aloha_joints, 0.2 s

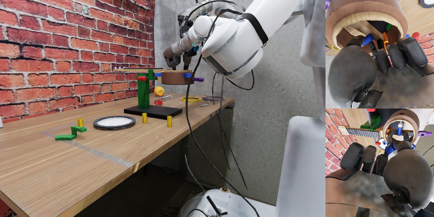R joints -2 -66 -36 -134 -5 11 55, 431 -40 375, 23 -2 -97, -64 -75 -14, 18, tips -61 -149 227, -60 -178 227, -30 -140 134, -6 -137 139, 10 -146 127. L joints 36 44 53 -147 64 54 -49, 445 5 212, 7 -26 -96, 100 8 6, 13, tips -55 159 215, -55 182 216, -28 153 120, -7 157 116, 12 161 110. Camera 28 820 242, 52 -83 -22, -85 -53 0
[0.624, 0.775, 0.926, -2.574, 1.108, 0.948, -0.851, 0.14, -0.055, 0.159, 0.215, -0.055, 0.182, 0.216, -0.028, 0.153, 0.120, -0.007, 0.157, 0.116, 0.012, 0.161, 0.110, -0.042, -1.144, -0.627, -2.338, -0.086, 0.200, 0.957, 0.19, -0.061, -0.149, 0.227, -0.060, -0.178, 0.227, -0.030, -0.140, 0.134, -0.006, -0.137, 0.139, 0.010, -0.146, 0.127]

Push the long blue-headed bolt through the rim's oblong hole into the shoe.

[0.623, 0.768, 0.928, -2.572, 1.113, 0.951, -0.849, 0.00, -0.055, 0.159, 0.215, -0.055, 0.182, 0.216, -0.028, 0.153, 0.120, -0.007, 0.157, 0.116, 0.012, 0.161, 0.110, -0.042, -1.144, -0.627, -2.338, -0.086, 0.200, 0.957, 0.00, -0.061, -0.149, 0.227, -0.060, -0.178, 0.227, -0.030, -0.140, 0.134, -0.006, -0.137, 0.139, 0.010, -0.146, 0.127]
